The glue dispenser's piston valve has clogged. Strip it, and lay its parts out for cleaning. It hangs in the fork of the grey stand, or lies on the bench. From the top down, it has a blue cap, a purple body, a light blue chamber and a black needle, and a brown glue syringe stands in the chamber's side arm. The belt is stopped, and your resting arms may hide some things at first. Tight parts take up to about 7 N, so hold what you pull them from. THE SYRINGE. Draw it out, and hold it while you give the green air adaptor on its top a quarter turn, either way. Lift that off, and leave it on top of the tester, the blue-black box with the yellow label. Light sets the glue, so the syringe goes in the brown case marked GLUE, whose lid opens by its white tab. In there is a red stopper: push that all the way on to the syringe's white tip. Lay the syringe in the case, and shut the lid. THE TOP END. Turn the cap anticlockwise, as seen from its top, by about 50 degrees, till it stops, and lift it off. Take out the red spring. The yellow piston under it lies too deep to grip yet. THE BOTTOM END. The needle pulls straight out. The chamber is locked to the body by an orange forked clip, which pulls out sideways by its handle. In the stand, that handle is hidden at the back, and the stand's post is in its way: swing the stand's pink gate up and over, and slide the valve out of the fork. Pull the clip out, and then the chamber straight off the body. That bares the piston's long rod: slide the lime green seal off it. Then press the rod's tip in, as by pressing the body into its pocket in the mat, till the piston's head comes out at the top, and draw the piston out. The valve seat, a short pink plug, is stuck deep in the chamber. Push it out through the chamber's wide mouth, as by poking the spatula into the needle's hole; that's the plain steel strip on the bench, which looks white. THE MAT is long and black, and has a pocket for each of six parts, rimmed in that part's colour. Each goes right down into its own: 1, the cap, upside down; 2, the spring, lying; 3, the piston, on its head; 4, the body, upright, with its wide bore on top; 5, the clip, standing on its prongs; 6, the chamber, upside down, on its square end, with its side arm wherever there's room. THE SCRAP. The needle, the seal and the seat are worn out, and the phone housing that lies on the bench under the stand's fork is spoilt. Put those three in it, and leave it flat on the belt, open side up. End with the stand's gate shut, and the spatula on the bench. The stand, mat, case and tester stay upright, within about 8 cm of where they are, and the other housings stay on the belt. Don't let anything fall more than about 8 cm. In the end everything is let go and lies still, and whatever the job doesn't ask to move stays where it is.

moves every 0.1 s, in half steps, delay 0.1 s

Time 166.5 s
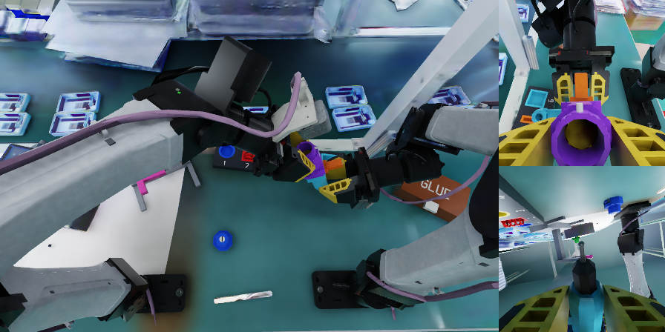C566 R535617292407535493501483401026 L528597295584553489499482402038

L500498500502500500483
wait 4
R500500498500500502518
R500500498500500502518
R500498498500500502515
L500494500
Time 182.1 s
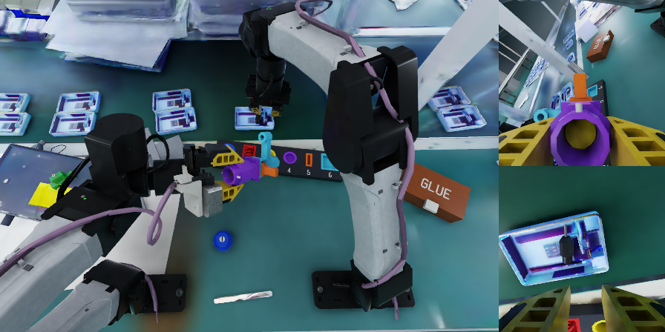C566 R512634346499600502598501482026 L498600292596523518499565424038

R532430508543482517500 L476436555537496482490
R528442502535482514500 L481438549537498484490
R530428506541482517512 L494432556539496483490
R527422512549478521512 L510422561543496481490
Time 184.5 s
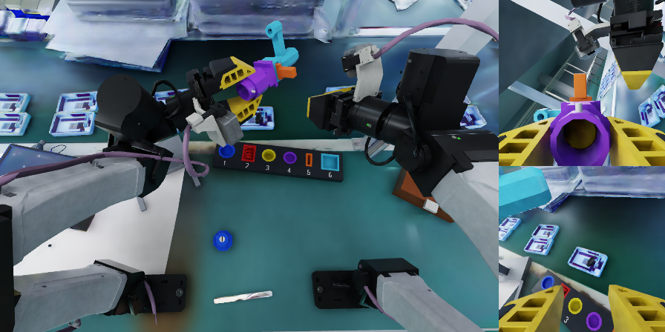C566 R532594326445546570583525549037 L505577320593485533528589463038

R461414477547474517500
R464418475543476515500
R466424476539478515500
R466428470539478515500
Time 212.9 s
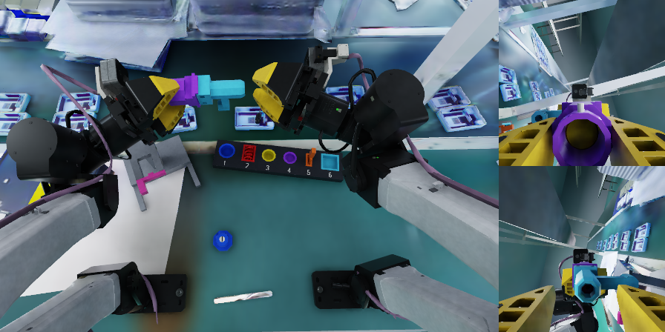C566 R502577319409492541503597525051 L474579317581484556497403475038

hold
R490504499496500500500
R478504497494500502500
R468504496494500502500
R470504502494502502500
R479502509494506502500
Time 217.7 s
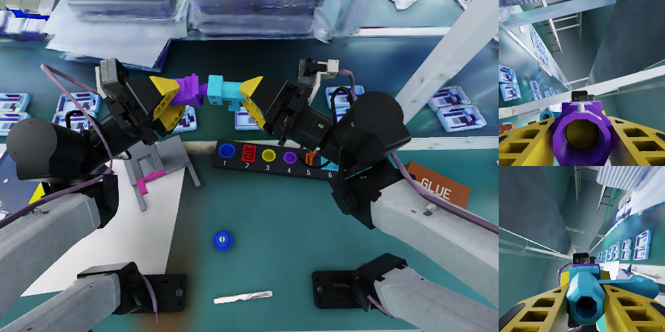C566 R497578316415490551503597523026 L475579317582484555498403475038

R522506499498516504490
R524504498500516504490
R516504499498512504490
R512504501498508502490
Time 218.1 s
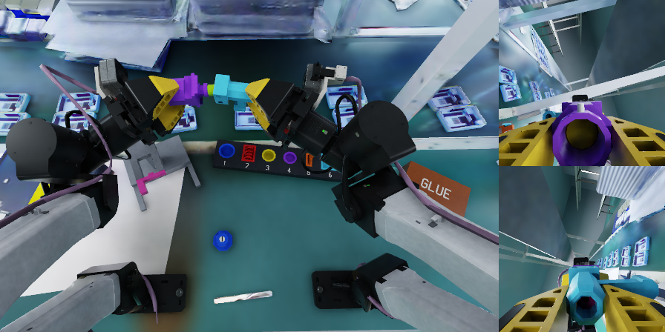C566 R500578315418489556503597524026 L474578317581484556498403475038

R506504502498506502490
R506506502
R504506502
R504508500
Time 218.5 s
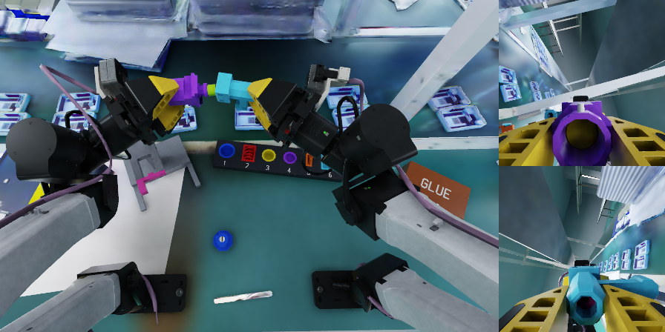C566 R501578316420488558503597524026 L474579317581484556498403475038

R504508500
R502504500
hold
hold
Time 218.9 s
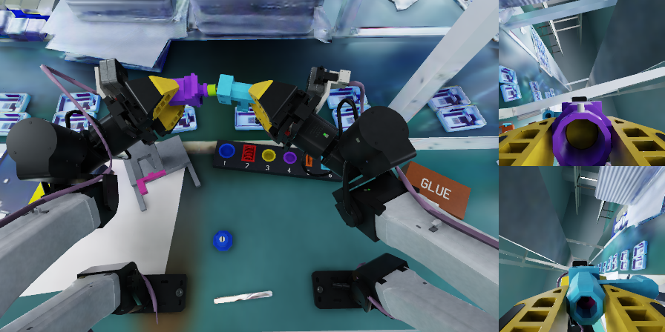C566 R501579316420488559503597523026 L474579317581484556498403475038

hold
R528498502
R554498506500500498490
R550502501500498494490
R524508494501494488490
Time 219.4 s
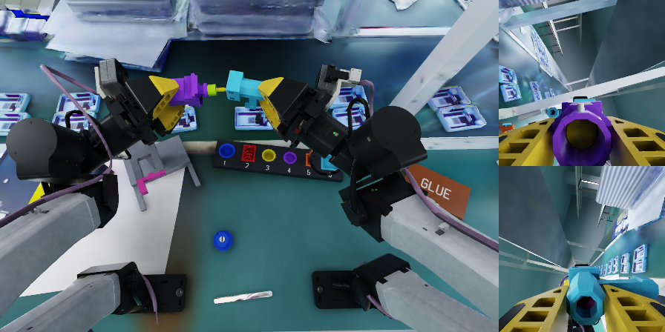C566 R507577317423487562503597525026 L474579317581484556498403475038

R497522484502484476490
R493532483504482466490
R493530483509480457490
R495522486515478453490
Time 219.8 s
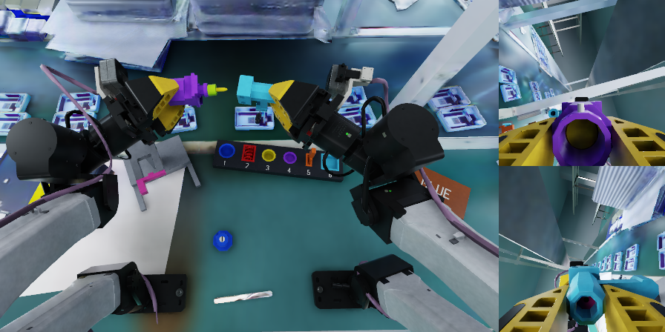C566 R509579315419493559510596527026 L474579317581484556498403475038

R493518482519474451490
R491526479519472449490
R489536481517470449490
R487538483515468451490
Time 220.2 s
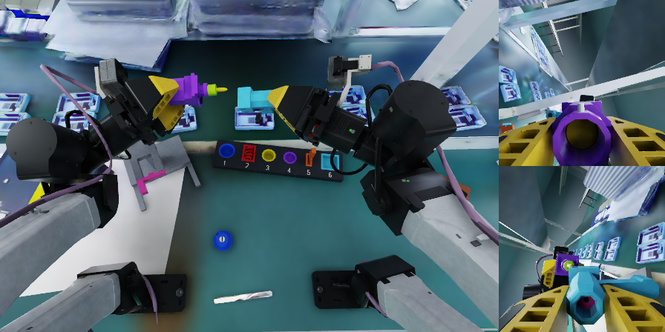C566 R509581314414505551528589537026 L474579317581484556498403475038

R485540491517466453490
R484546497515464453490
R482552505515464453490
R481552511517462455490
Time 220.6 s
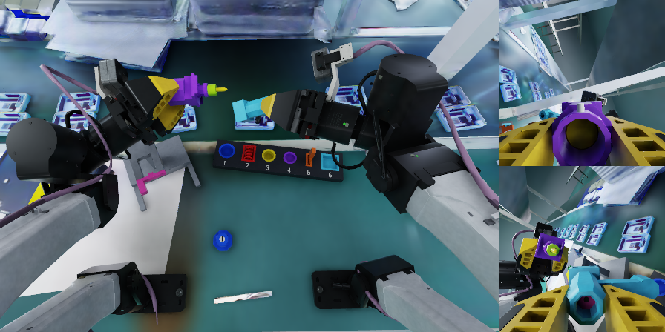C566 R506585314411521541541577549026 L474579317581484556498403475038

R481556519517462457490
R482558525517462457490
R484562531517462459490
R484564535519462459490
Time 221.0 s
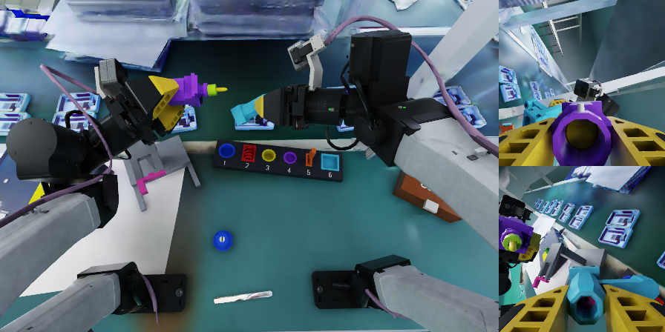C566 R504592321413538531548562562026 L474579317581484556498403475038

R487568541519462457490
R489572543517464457490
R491572545517464457490
R493576544517466457490
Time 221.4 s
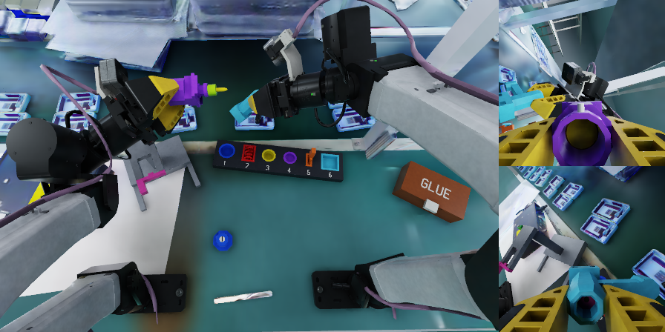C566 R502603332419554521548542577026 L474579317581484556498403475038

R495576542515466455490
R495578540513466455490
R495576538513466455490
R498576534511468457490
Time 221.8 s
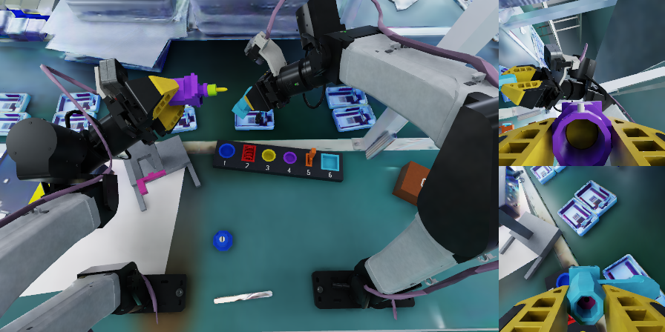C566 R500612342429569517544523587026 L474579317581484556498403475038

R501560514504476466490
R501556512502478470490
R501550510500478472490
R497548514500480472490
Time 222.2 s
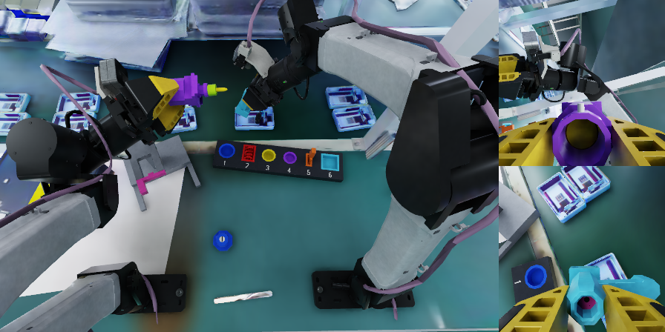C566 R499619347438577516538511592026 L474579317581484556498403475038

R498542504495484478490
R500542494493486480490
R500538494493486482490
R500536498493488483490
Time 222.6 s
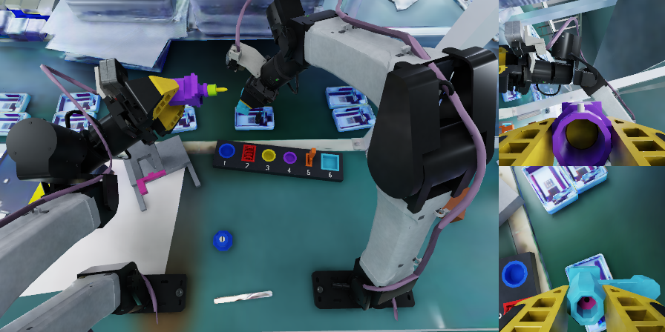C566 R498623351447583517532502595026 L474579317581484556498403475038

R498536496493488485490
R498536494491488485490
R499534492491490485490
R498534494491490487490
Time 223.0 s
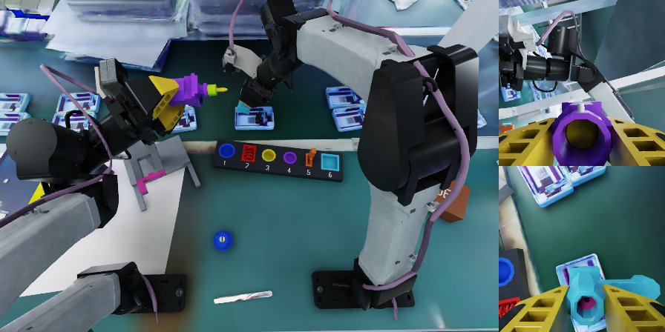C566 R498625353451585517529498596026 L474579317581484556498403475038

R501532488489492489490
R501528486489492491490
R501524482486494495490
R501520482486494497490
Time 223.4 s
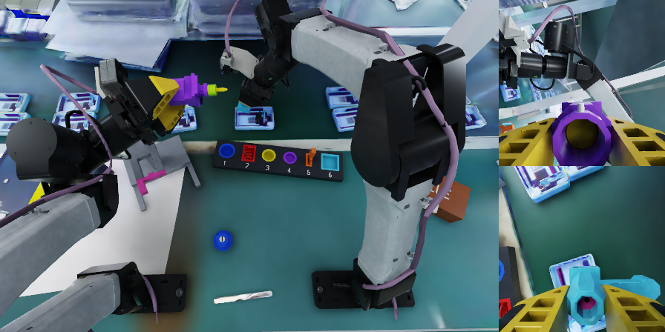C566 R498627354454587517527495596026 L474579317581484556498403475038

R499520482486494497490
R499520482486496497490
R499520482488496497490
R501514482490498499490
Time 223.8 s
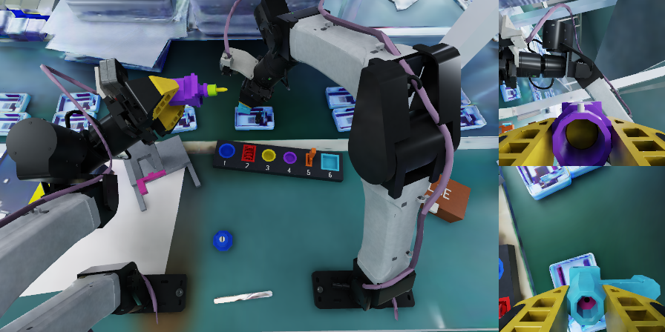C566 R498628354455588515526497597026 L474579317581484556498403475038

R499506488494498502490
R498500494
R496498496
hold
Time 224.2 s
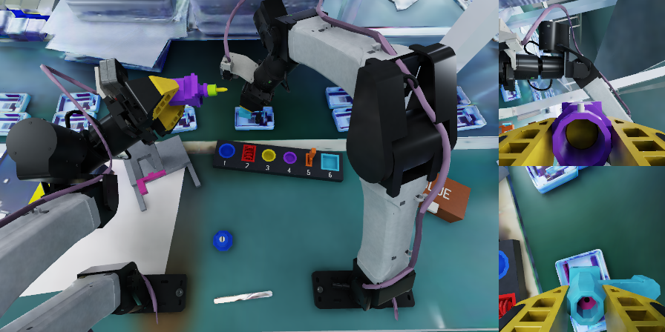C566 R498629352455589512525500597026 L474579317581484556498403475038

hold
hold
hold
hold
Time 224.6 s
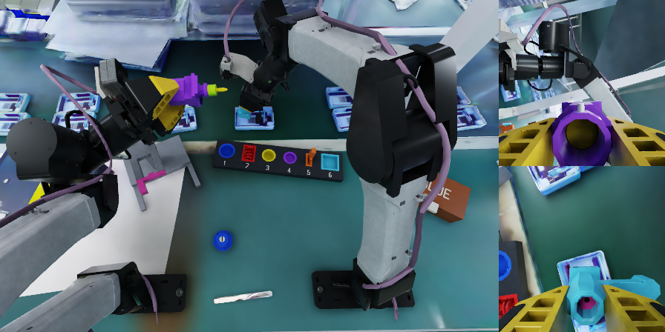C566 R498629352454588511525500597026 L474579317581484556498403475038

hold
R498510500500498500490
R496518500
R496520500500496500490
R498528500
R498532498
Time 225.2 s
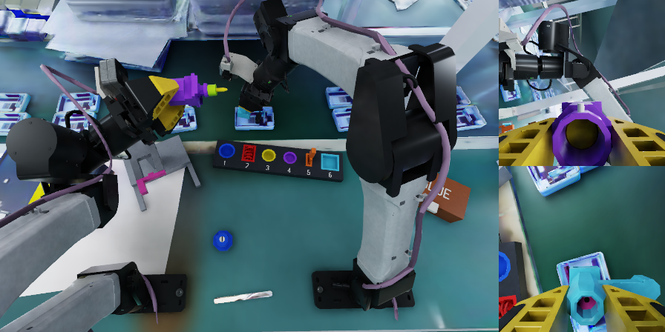C566 R497630352454588511524500597026 L474579317581484556498403475038

R498532498
R498530500
R498528500
R498528500
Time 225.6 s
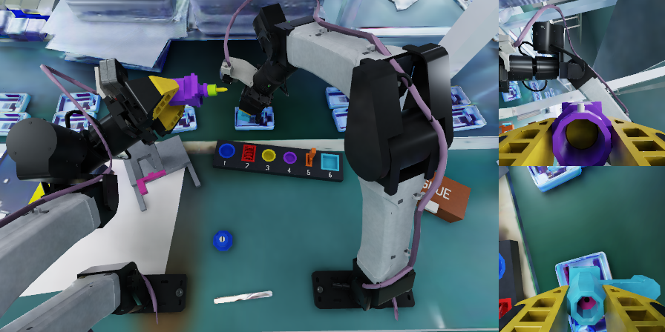C566 R497632352454588511523500597026 L474579317581484556498403475038

R500526498
R498520500
R498516500
R498512500
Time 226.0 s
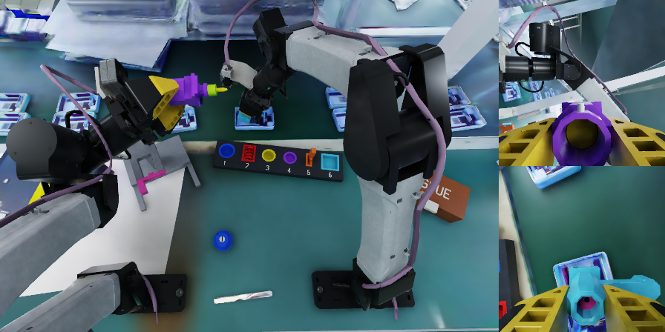C566 R497634352454588511523500597026 L474579317581484556498403475038

R500512498
R500512498
R500512498
R500510498
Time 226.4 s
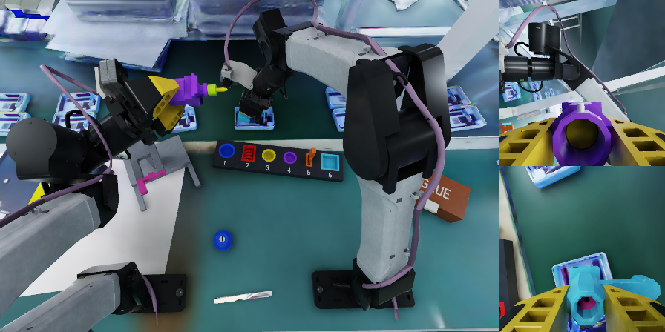C566 R497635352454588511523500597026 L474579317581484556498403475038

R500504498
hold
hold
hold
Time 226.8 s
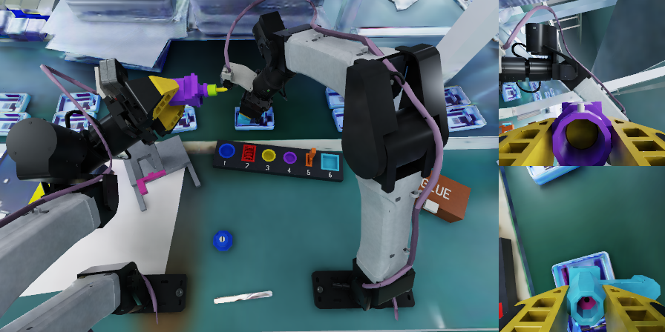C566 R497636352454588510523501597026 L474579317581484556498403475038

R500498500500500500518
R500498500500500500518
R500498500500500500517
hold
hold
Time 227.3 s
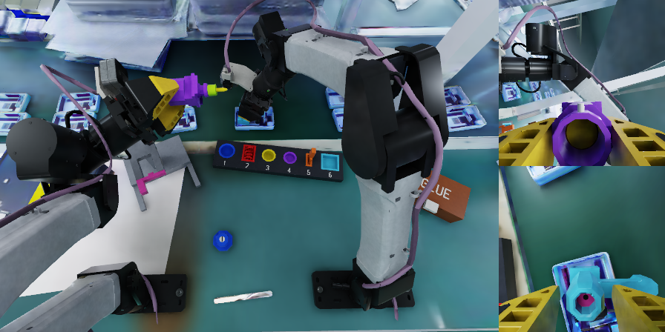C566 R497636352454588510523501597043 L474579317581484556498403475038

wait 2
R500468500
R502438500
R502410502500502500500
R502416504
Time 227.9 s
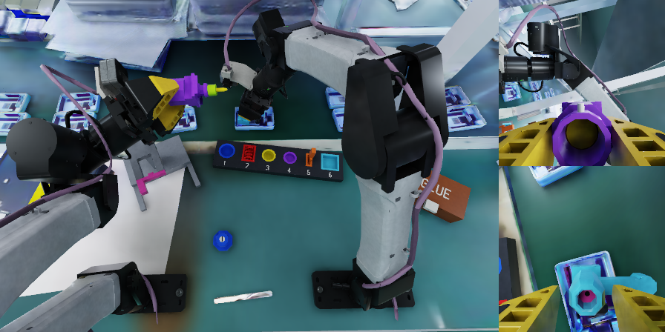C566 R497633352454588509523501597043 L474579317581484556498403475038

R506436496496508502500
R511458491490514503500
R509458491483524507500
R506452496481532511500
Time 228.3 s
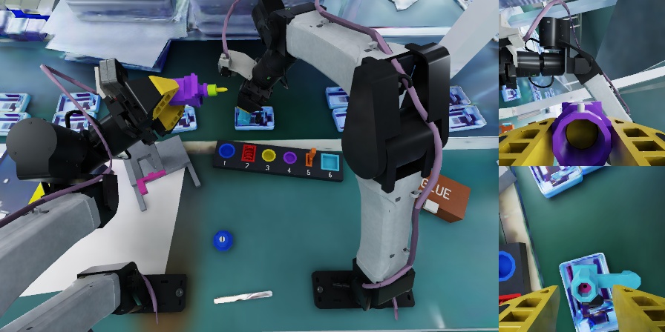C566 R497628352454589508524504597043 L474579317581484556498403475038

R504444500477540512500
R504444498473544514500
R506442498471548516500
R508444499469550516500
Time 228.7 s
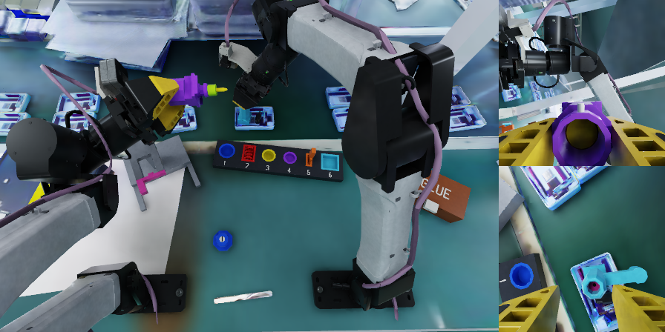C566 R496624351451587505538516591043 L474579317581484556498403475038

R508442499467552516500
R506434498467552516500
R506432498469550516500
R506434496467550516500
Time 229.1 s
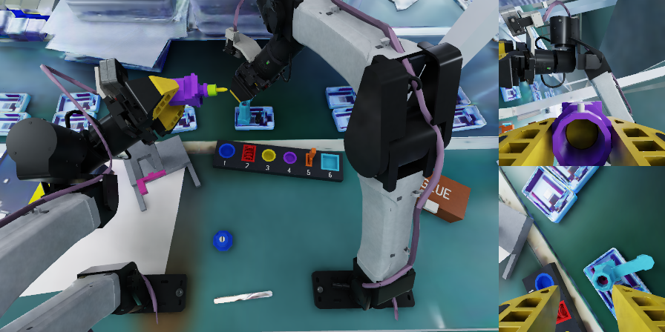C566 R496619350447585503556532577043 L474579317581484556498403475038

R508432497467550516500
R508428499469552516500
R508434499469552518500
R508438497469550518500
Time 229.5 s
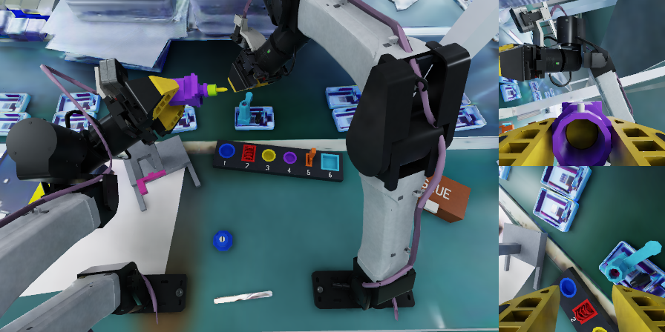C566 R496615350443582502569547556043 L474579317581484556498403475038

R506438496471550518500
R506438496471550516500
R506442496469550516500
R508446499471550516500
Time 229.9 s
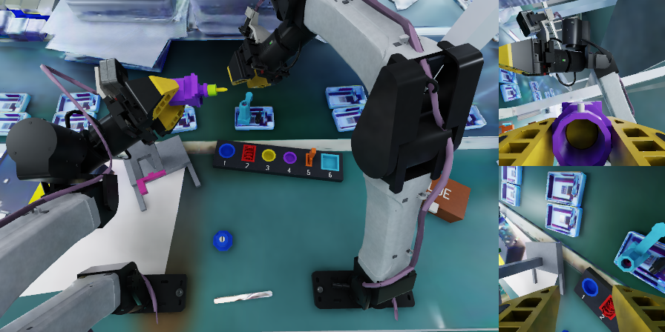C566 R495610349438579502575558531043 L474579317581484556498403475038

R510450499469550516500
R510450499471552516500
R508448503473552516500
R508446503473550516500
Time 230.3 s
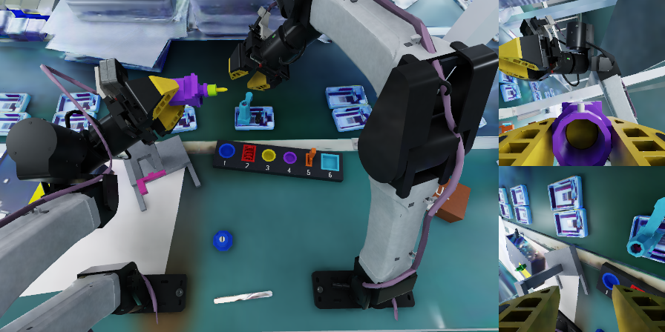C566 R495607348434575503575566499043 L474579317581484556498403475038

R506442506475550518500 L505514518490488495490
R508440507475550518500 L509526539482476493490
R508440505473552516500 L510540559473464488490
R508438507473552516500 L505548571469456488490
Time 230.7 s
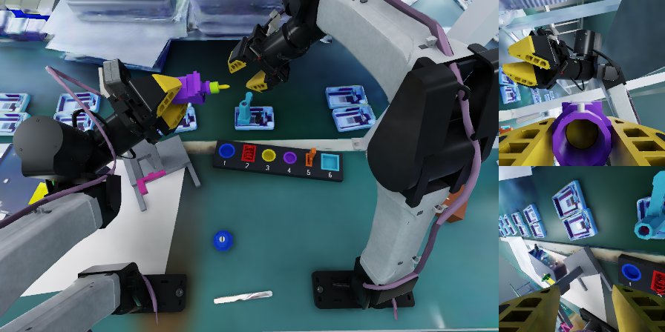C566 R495604347431573506569568476043 L476580319579484559496402479038

R508438507475548516500 L495550576469452490490
R506444502479542515500 L489548571471452490490
R506450502483536513500 L486536561476458492490
R506458504489528509500 L485518543486468495490
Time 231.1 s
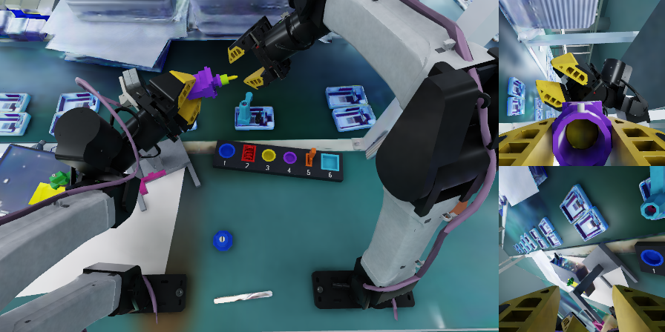C566 R495599347429570511557566451043 L478588329565492576494400495038

R506460504493524508500 L488512535488474495490
R506462504496520506500 L492510530490478495490
R508462503496520506500 L498512528490482495490
R510462503498518506500 L498512526490484495490
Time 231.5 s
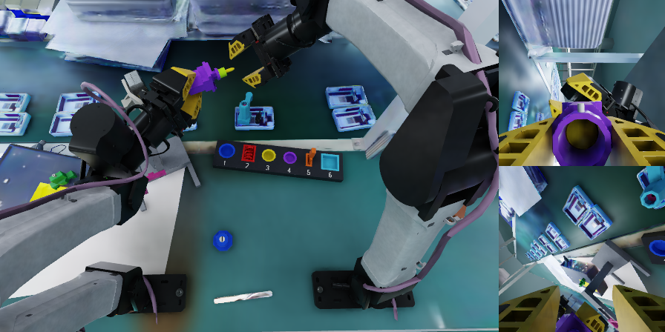C566 R495597347429569512551563442043 L477590333557495582493400498038

R510462503500518506500 L496510524490484495490
R508462503500516504500 L499508522490486495490
R508462505500516504500 L501508520492486495490
R508464507502514504500 L501506516494490496490
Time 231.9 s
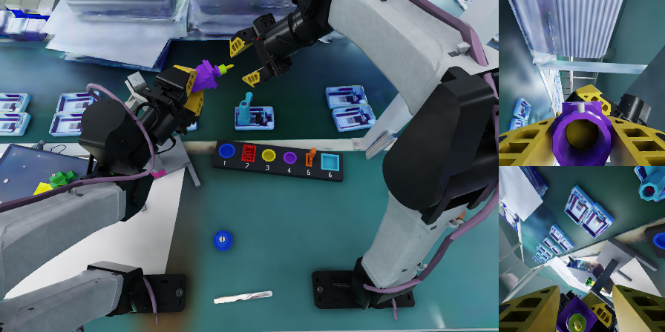C566 R495596347428568513546561436043 L477592336551498586491400503038

R510464507506512502500 L499504510496492498490
R510464507508508503500 L500500506498494498490
R510466507510506503500 L502496504
R510466507510506501500 L504494502
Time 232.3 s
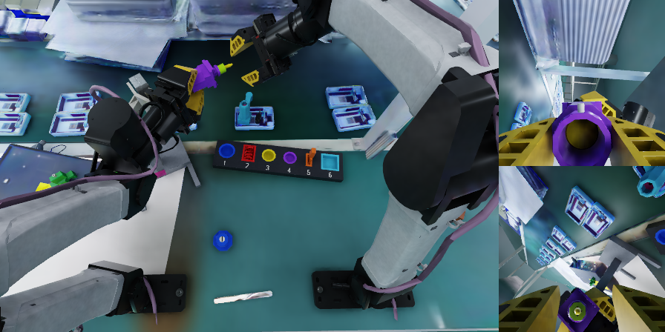C566 R495596347428568514544560433043 L477593337548500588491401505038

R510466505510506501500 L504494502
R508470505510506501500 L502496502
R508480505508504501500
R504496506
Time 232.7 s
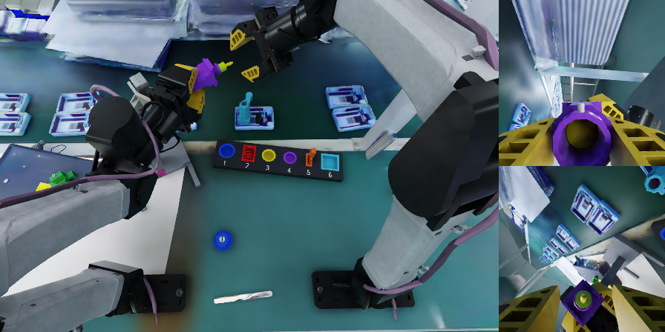C566 R495591347427566517543563435043 L477593337548499588490401504038

R504510504
R504516504
R502516502
R502514502
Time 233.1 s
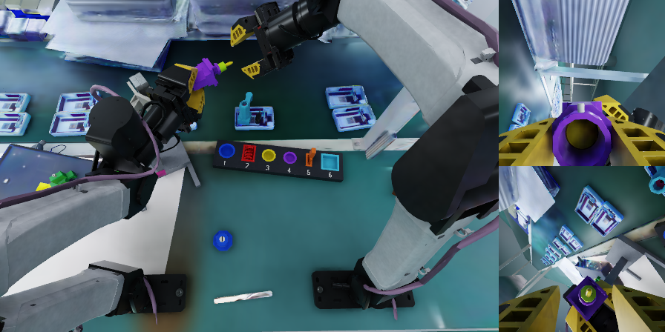C566 R495590347427566519542564436043 L477592337547499588490401504038

R500510502
R500508502
R500506502
R500506502
R500506502
R500506502
R500506502
R500506502
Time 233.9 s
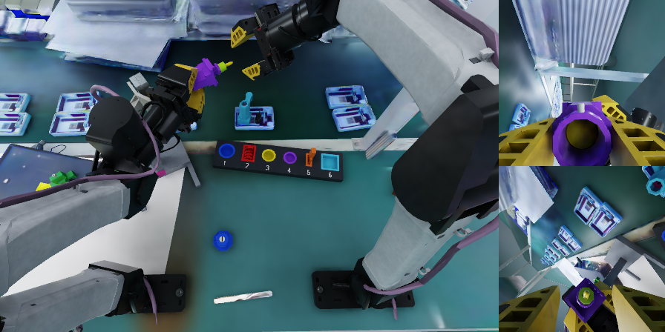C566 R495591347428567518542564436043 L477593337547499588490401504038

hold
hold
hold
hold
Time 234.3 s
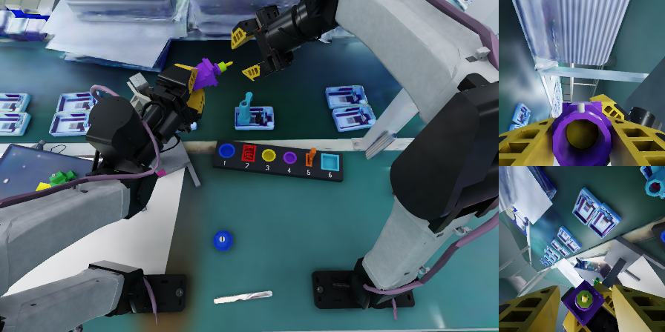C566 R495592348428567518542563435043 L477593337547499588490401505038

R490500495502502502500
R481502491506504504500
R471500484506504504500
R469484482508502505500
R467460484514500505500
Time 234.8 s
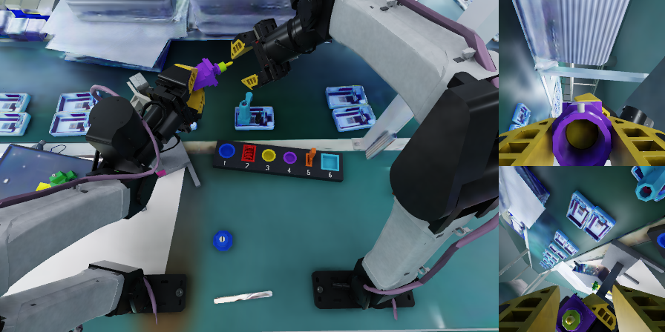C566 R494598347429568517541561432043 L477593337547499588490401505038

R479450489514502505500
R485456487512502505500
R485464485510502503500
R481470483508500503500
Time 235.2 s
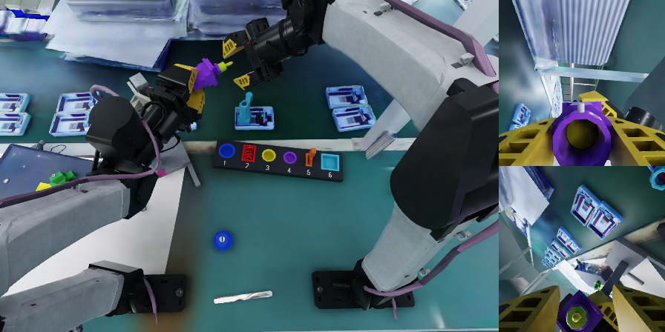C566 R491597346428566519540563434043 L477593337547499588490401505038

R479470481508500503500
R481468483508500503500
R489468485508502503500
R493464487508502503500
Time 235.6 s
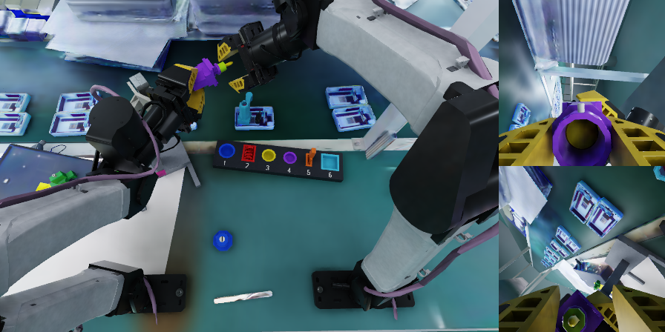C566 R488597345428566519541563434043 L477593337547499588490401505038

R497464490508502503500
R497464490508500503500
R497466490508500503500
R497466490508500503500
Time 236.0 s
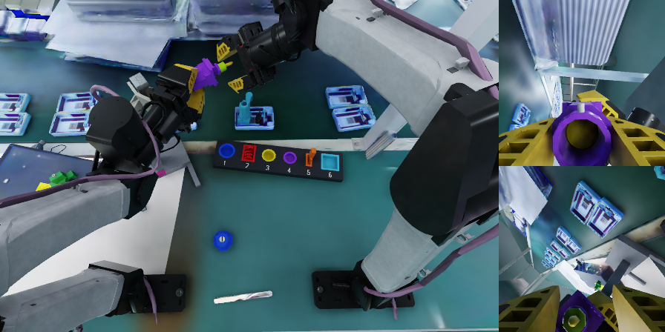C566 R488597345428566520540563434043 L477593337547499588490401505038

R497468490506500502500
R496480494
R498494498
R500504502
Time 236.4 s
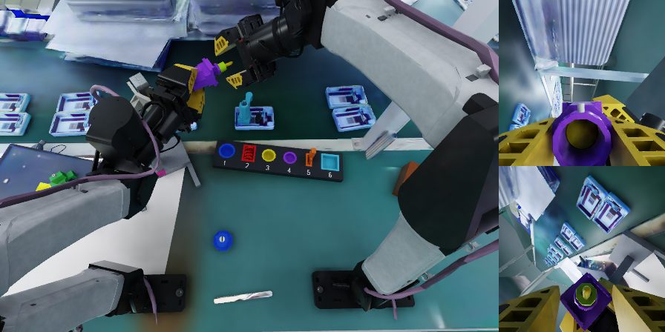C566 R487592343427565522539566436043 L477593337547499588490401505038

R500506502
R500506502
R500504502
R500504502
R500504502
R500504502
R500504502
R500504502
R500504502
R500504502
R500504502
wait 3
